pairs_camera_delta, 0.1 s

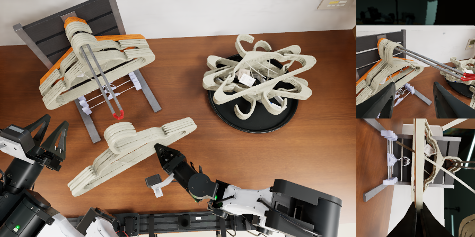R -59 88 736, -69 -65 32, -7 -38 -92, 6. L -271 11 539, 35 -85 40, 94 30 -19, 46. Camera 900, -1 -36 -93

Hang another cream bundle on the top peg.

R: position x=-1 y=-5 z=-11 rotation rx=+0.5 ry=-2.4 rz=+1.0 grip=-6 | L: position x=+0 y=+0 z=+0 grip=+1
